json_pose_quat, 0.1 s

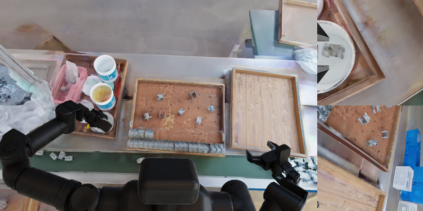R 260 -419 215, 75 35 -56, 40 -92 -4, 107. L 382 340 67, 10 -19 -98, -86 48 -18, 37. Camera 47 19 1227, 36 2 -93, 5 -100 0
{"right": {"position": [0.260, -0.419, 0.215], "rotation": [0.112, -0.866, -0.171, -0.456], "gripper": 0.107}, "left": {"position": [0.382, 0.340, 0.067], "rotation": [0.006, 0.496, -0.861, 0.109], "gripper": 0.037}}

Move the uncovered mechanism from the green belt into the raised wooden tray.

{"left": {"position": [0.381, 0.341, 0.077], "gripper": 0.038}}
